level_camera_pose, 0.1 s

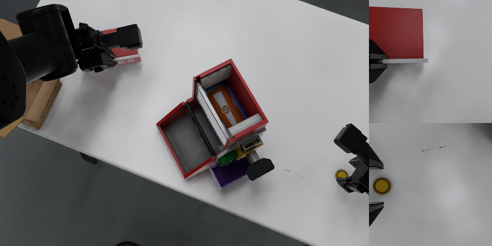R 384 1022 147, -16 98 14, 63 0 77, 48. L -184 1006 422, 22 96 19, 18 15 -97, 6. Camera 1075, 0 97 25, 100 0 0
R596756287484598514563500577048 L454752356522596519518515403006

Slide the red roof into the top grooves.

R596755287484598514563500577047 L454746357522596519519515403000
